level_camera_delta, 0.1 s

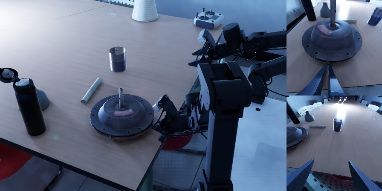R 208 598 1059, -85 44 29, 32 0 95, 86. L 37 690 750, -77 48 41, 48 3 87, 5. Camera 734, 0 60 80, 100 0 0

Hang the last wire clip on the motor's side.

R500500500500500500501 L499501506501501499495
